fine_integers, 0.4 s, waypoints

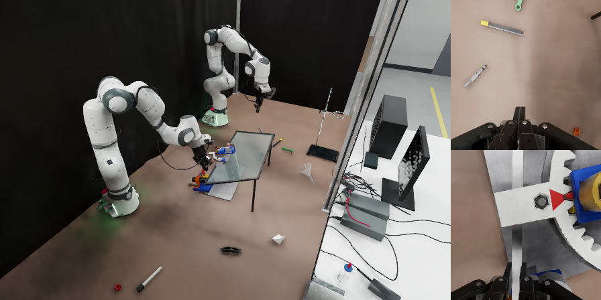R 280 -133 113, 26 3 -97, 97 -5 25, 12. L 381 401 281, -5 1 -100, 4 -100 -1, 1. Camera 954 -1103 1122, -39 70 -60, 88 48 0
28004,-13290,11346,21437,20545,3132,1220,38050,40090,28142,-31260,-637,801,71

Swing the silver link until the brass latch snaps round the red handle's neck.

29246,-13274,11593,20648,21276,3041,0,38062,40098,28141,-31254,-635,808,48
